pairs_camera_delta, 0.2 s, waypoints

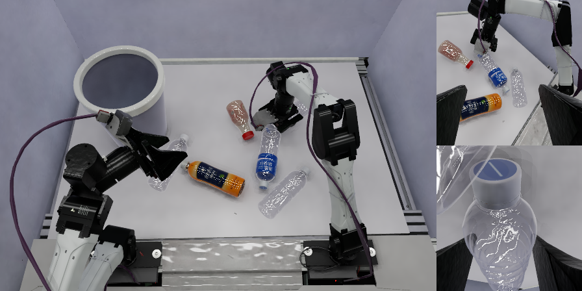R 240 -93 1121, 1 51 86, -60 -69 41, 64. L -107 0 725, 77 -56 31, 58 39 -72, 86. Camera 964, 0 -49 -87

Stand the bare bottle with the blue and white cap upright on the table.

R: position x=+0 y=-9 z=-21 rotation rx=-0.1 ry=+0.0 rz=+0.0 grip=-17 | L: position x=+0 y=+0 z=+0
